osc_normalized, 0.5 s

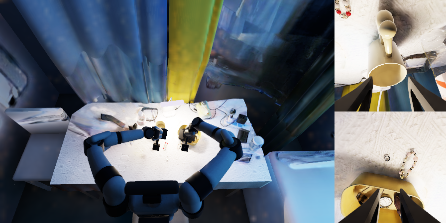R 394 -186 106, -1 0 -100, 23 97 0, 24. L 454 -4 130, 52 6 -85, 15 98 16, 44. Camera -138 -41 1267, 55 -2 -83, -2 -100 1

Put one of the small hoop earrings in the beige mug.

[-0.040, -0.007, -0.150, -0.001, 0.001, -0.027, 0.48, -0.080, 0.138, 0.074, 0.000, 0.000, 0.000, 0.00]
